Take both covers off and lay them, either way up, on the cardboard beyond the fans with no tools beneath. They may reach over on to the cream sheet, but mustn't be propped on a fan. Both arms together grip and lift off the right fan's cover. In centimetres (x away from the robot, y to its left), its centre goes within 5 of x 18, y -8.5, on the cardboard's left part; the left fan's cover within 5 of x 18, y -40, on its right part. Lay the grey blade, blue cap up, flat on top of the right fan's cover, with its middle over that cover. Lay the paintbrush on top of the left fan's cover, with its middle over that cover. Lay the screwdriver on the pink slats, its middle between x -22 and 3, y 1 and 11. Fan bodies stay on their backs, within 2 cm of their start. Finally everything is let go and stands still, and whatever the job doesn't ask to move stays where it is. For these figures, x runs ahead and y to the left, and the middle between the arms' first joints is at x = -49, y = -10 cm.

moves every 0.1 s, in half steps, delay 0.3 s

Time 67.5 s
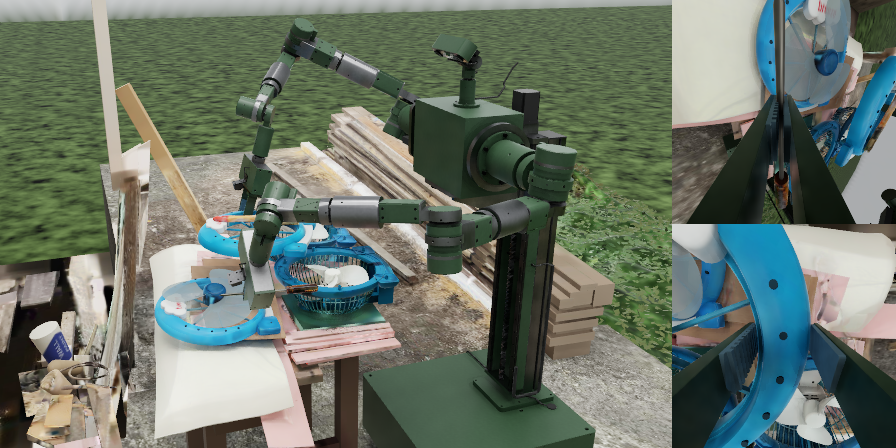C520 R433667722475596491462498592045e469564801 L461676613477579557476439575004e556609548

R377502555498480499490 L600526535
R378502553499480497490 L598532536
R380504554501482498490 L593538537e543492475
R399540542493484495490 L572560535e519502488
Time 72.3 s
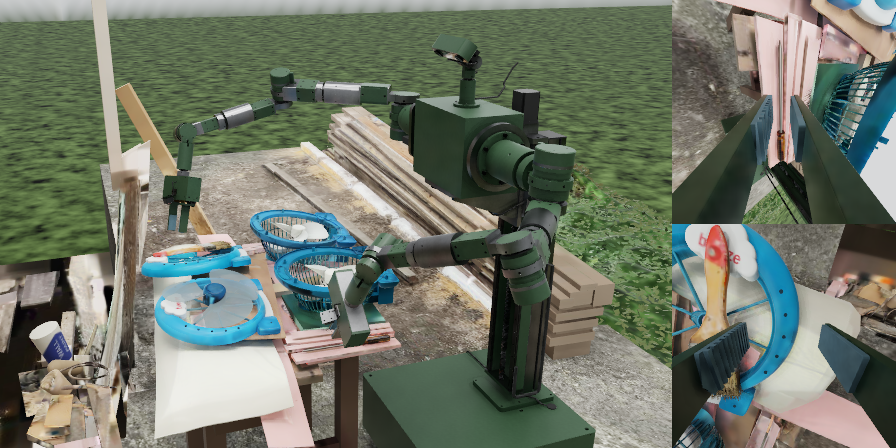C520 R385688748489593466436520574065e460601819 L503703622476579557475439575016e581615532

hold
hold
hold
hold
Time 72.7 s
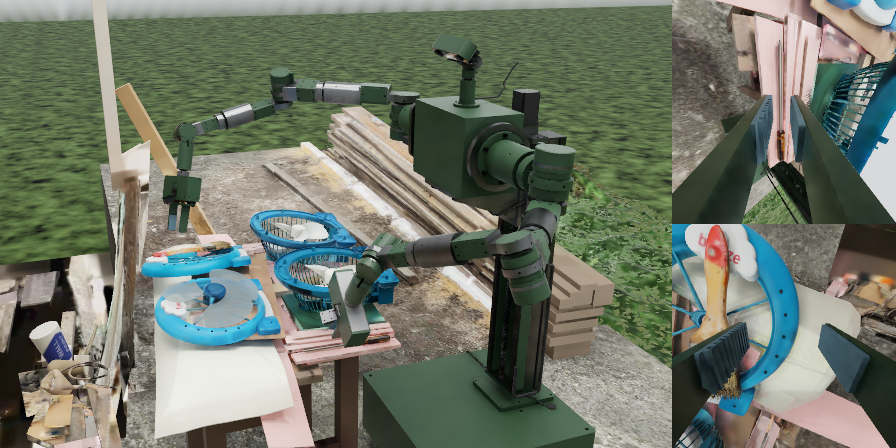C520 R385688748489593466436520574065e460601819 L503703622476579557476439575016e581615532

hold
hold
hold
hold
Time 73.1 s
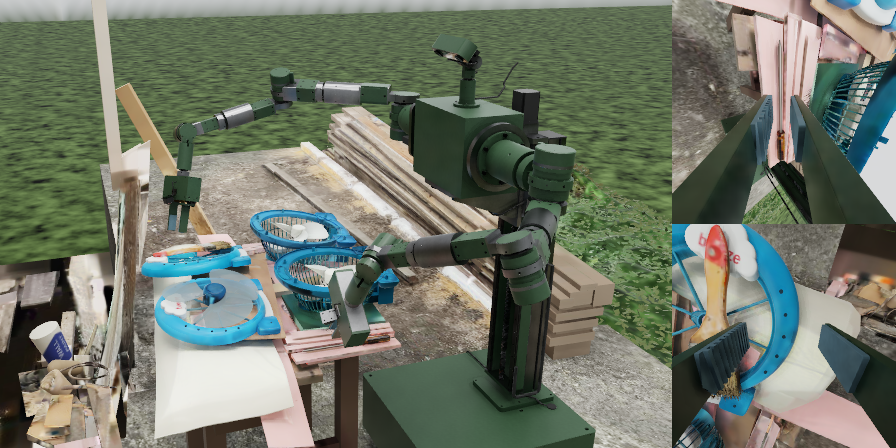C520 R385688748489593466436520574065e460601819 L503703622476579557476439575016e581615532

hold
hold
hold
hold
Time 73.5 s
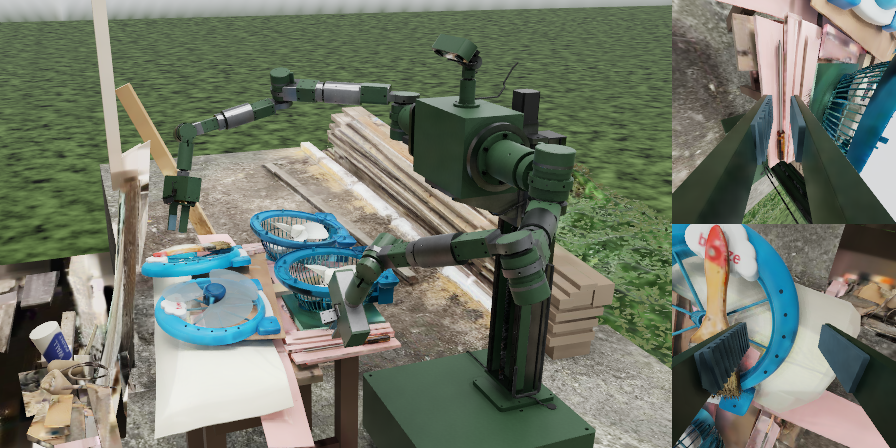C520 R385688748489593466436520574065e460601819 L503703622476579557476439575016e581615532

done
